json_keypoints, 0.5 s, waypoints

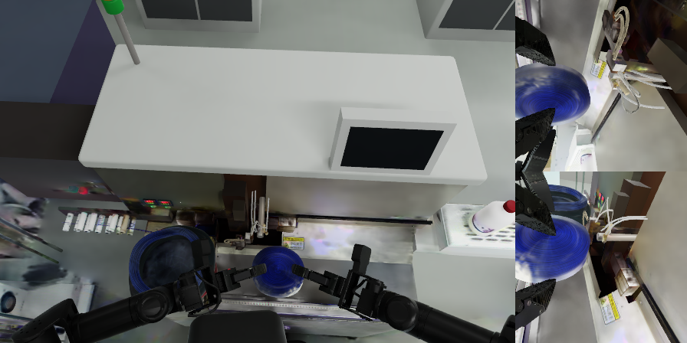R 315 -164 245, 45 63 -63, -8 -68 -73, 66. L 321 -44 248, 37 -69 -63, -1 -68 74, 65. Camera 75 -40 1342, 47 -1 -88, -2 -100 -1
{"right": {"points": [260.5, -239.3, 321.4, 318.6, -134.9, 276.8, 311.5, -193.2, 214.0]}, "left": {"points": [277.2, 38.9, 323.0, 320.7, -72.4, 279.1, 321.9, -14.9, 216.7]}}

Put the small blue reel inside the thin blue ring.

{"right": {"points": [255.3, -182.7, 360.5, 310.1, -76.4, 319.2, 306.3, -128.3, 258.2]}, "left": {"points": [267.1, 70.5, 360.5, 306.8, -42.4, 319.3, 310.1, 9.7, 258.2]}}
